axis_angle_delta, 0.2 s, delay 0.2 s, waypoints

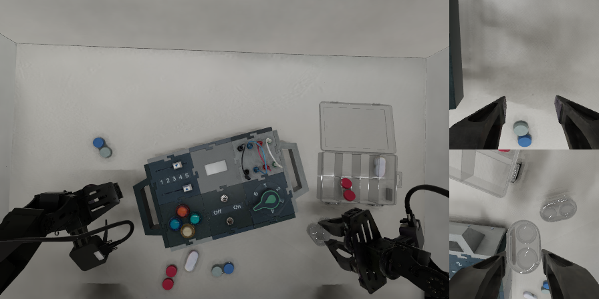R 253 -227 116, 3 31 -95, -94 -31 -13, 39. L 321 278 86, -1 1 -100, -38 93 1, 49. Camera 420 9 631, 3 -2 -100, 1 -100 2

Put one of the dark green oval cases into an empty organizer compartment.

right position: 4.2 -2.7 -0.1; rotation: 0.64 0.33 -0.70 14.1; gripper: 2.7
left position: 5.5 2.1 -2.2; rotation: 0.01 -0.11 0.99 7.5; gripper: 5.0
